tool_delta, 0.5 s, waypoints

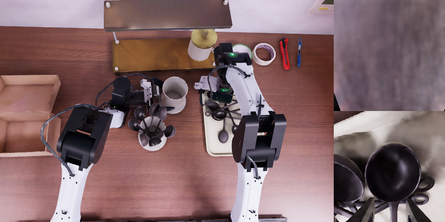R 257 834 309, 20 98 -7, 30 1 95, 32. L 56 815 302, 99 6 9, 9 0 -100, 84. Camera 864, 5 96 29, 100 -5 0

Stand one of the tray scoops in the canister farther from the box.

R500500499500500500468 L500500500500500500486
